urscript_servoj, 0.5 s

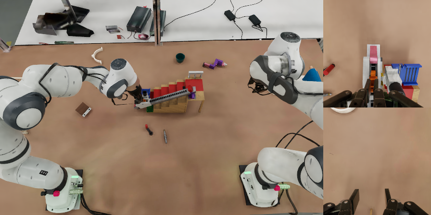R joints -12 -26 16 -144 8 119 82, 403 -484 286, 0 0 -100, -99 -12 1, 48. L joints -15 19 -29 -125 6 150 -136, 432 107 132, 4 -18 -98, 100 2 4, 9. Camera -157 -10 1206, 44 0 -90, -2 -100 -1
servoj([-0.2062, -0.4518, 0.2791, -2.5185, 0.1426, 2.0783, 1.4324]) # right
rq_move(115) # right
servoj([-0.2616, 0.3346, -0.5023, -2.1753, 0.0982, 2.6196, -2.3713]) # left
rq_move(229) # left

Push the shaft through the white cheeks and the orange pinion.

rq_move(117) # right
servoj([-0.2490, 0.3332, -0.5121, -2.1762, 0.0770, 2.6145, -2.3459]) # left
rq_move(255) # left
